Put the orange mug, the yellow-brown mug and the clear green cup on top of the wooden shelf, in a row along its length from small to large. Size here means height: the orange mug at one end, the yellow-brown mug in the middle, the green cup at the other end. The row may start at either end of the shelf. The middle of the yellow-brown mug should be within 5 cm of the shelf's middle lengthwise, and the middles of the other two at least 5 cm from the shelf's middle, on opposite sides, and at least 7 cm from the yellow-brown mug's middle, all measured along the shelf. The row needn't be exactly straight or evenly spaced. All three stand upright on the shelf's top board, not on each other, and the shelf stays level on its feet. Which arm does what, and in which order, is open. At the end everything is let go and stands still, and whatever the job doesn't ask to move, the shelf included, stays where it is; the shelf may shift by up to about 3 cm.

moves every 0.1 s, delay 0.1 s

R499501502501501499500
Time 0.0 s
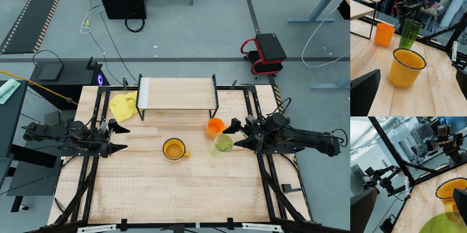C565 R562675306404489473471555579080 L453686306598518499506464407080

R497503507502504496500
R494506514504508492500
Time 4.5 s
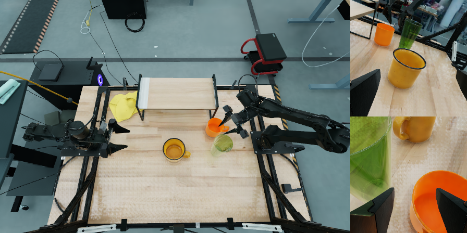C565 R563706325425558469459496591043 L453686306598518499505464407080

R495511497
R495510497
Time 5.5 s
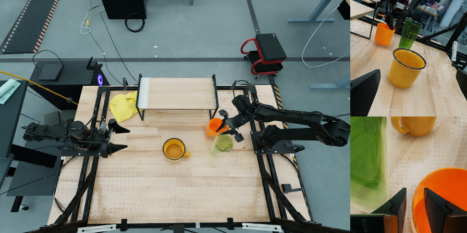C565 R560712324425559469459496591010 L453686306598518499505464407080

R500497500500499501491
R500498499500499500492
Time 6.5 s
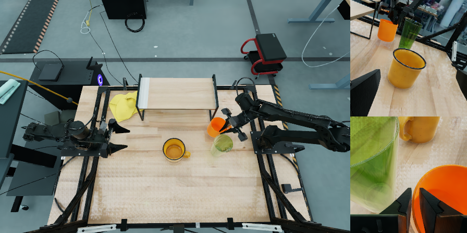C565 R562706323425559469459496591008 L453686306598518499505464407080

hold
hold
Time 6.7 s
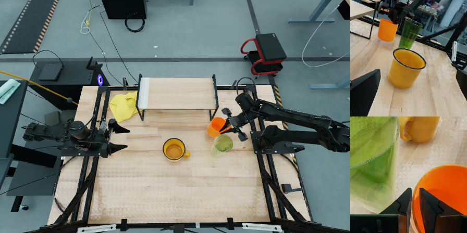C565 R562705323425559469459496591008 L453686306598518499505464407080

R498495501500501499493
R494483504501504498493
R491467505502508497493
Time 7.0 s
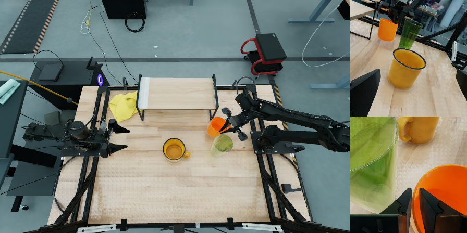C565 R561703323426560471461496592008 L453686306598518499505464407080

R491453504502513497493
R495443502501516499493
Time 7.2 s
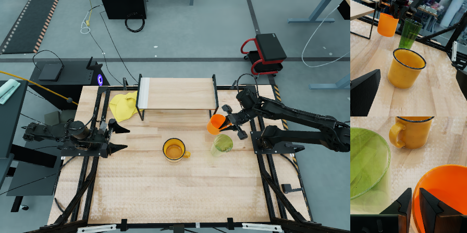C565 R559694324425562478468495595008 L453686306598518499505464407080

R501438500500516501493
R506441498499515503493
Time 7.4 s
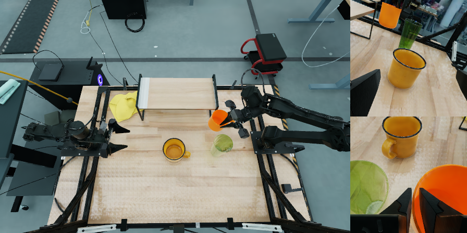C565 R559682325423562487479495598008 L453686306598518499505464407080

R509451497499513504493
R507469498499509503493
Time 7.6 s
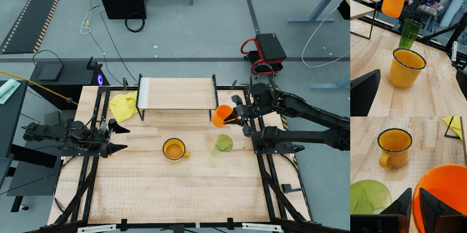C565 R560671324420560494489495599008 L453686306598518499505464407080

R504487500499504501493
R501497500
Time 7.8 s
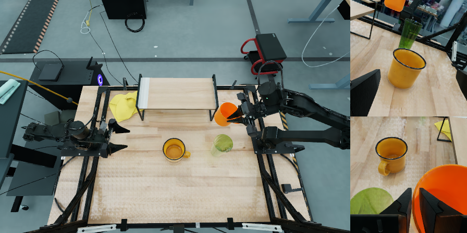C565 R561668324419559497492495600008 L453686306598518499505464407080

hold
hold
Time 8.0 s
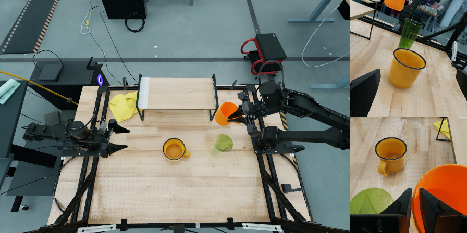C565 R561668324419559496492496600008 L453686306598518499505464407080

hold
hold
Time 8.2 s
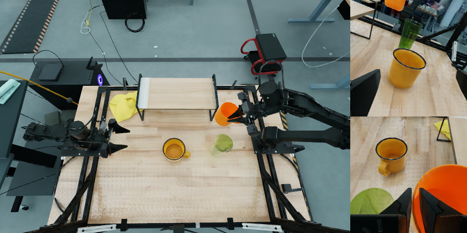C565 R561668324419559496492496600008 L453686306598518499505464407080

hold
R499499501
R495495503
R488490506500501500493
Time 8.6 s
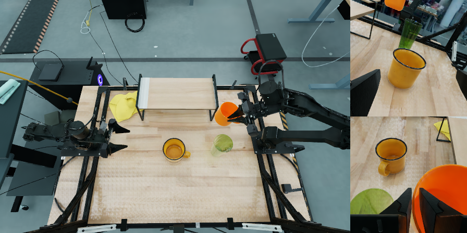C565 R560667325419559497493496600008 L453686306598518499505464407080

R482485509500503500493
R476481513500504499493
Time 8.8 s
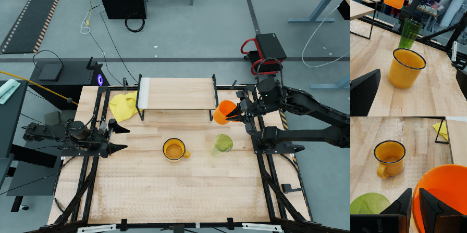C565 R557664326419559497493496600008 L453686306598518499505464407080

R470478516500504499493
R463477518500504500493
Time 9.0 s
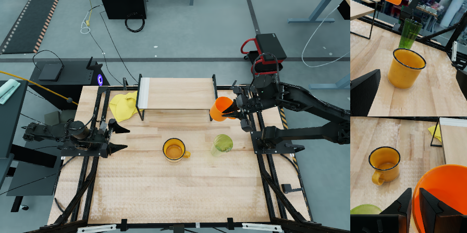C565 R551660329420560500496495600008 L453686306598518499505464407080

R457478520500505500493
R452480523500506500493
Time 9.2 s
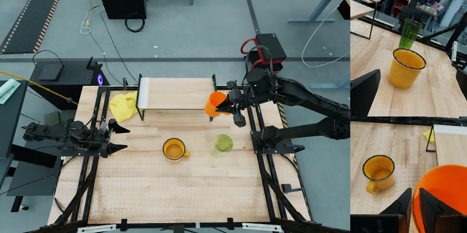C565 R543656333420560502499496600008 L453686306598518499505464407080

R447483524500506500493
R443487524500506500493
